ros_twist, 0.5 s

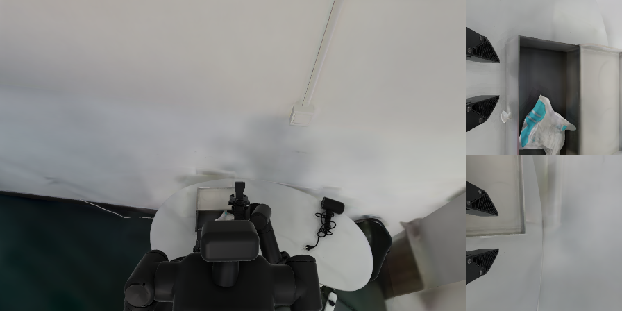R 473 -44 154, 71 4 -71, 5 -100 0, 45. L 270 116 48, 67 3 -74, 6 -100 1, 45. Camera -122 -13 1253, 62 1 -78, 5 -100 2

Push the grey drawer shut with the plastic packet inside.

right_twist: {linear: {x: 0.000, y: 0.000, z: 0.000}, angular: {x: 0.00, y: 0.00, z: 0.00}}
right_gripper: {position: 0.044}
left_twist: {linear: {x: 0.143, y: 0.006, z: -0.020}, angular: {x: 0.00, y: 0.00, z: 0.00}}
left_gripper: {position: 0.044}
